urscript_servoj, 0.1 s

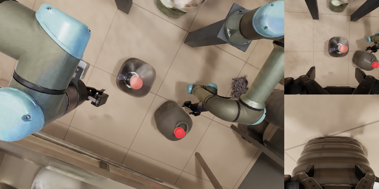R joints -74 22 71 -212 -111 33, -540 -502 146, -53 22 -82, -37 -93 -1, 87. L joints 267 -95 101 -96 -84 -3, -461 170 988, 0 -12 -99, 0 -99 12, 87. Camera -314 85 1531, -18 -14 -97, 43 -90 5
servoj([-1.2872, 0.3927, 1.2340, -3.7028, -1.9451, 0.5803]) # right
rq_move(1) # right
servoj([4.6518, -1.6591, 1.7548, -1.6696, -1.4630, -0.0478]) # left
rq_move(2) # left

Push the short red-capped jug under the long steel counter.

servoj([-1.2749, 0.4359, 1.1836, -3.7003, -1.9588, 0.5996]) # right
rq_move(0) # right
